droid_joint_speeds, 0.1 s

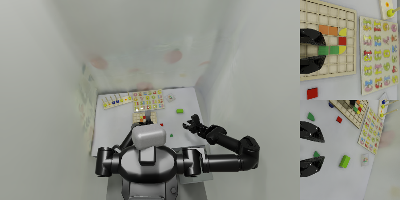R joints -6 -99 45 -127 -76 7 -8, 381 -310 134, 58 33 -75, 50 -87 0, 36. L joints -12 5 -33 -100 68 50 75, 426 13 27, 50 4 -87, 7 -100 0, 23. Camera -120 -21 1444, 49 1 -87, 0 -100 -1

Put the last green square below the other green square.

[0.00, 0.00, 0.00, 0.00, 0.00, 0.00, 0.00, 0.60, 0.04, 0.03, -0.05, 0.01, -0.12, -0.16, -0.08, 0.81]
